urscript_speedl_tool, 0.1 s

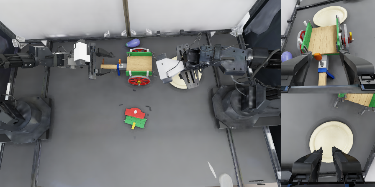R 146 623 291, -14 96 23, -25 -25 93, 17. L -121 666 349, 93 36 11, 4 20 -98, 51. Camera 810, -1 95 31, 100 1 0

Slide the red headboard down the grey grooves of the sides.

speedl(in_tool([0.004, -0.006, 0.003, 0.00, 0.00, 0.00]), a=5) # right
rq_move(183) # right
speedl(in_tool([0.051, 0.092, 0.024, 0.20, -0.52, 0.29]), a=5) # left
rq_move(42) # left
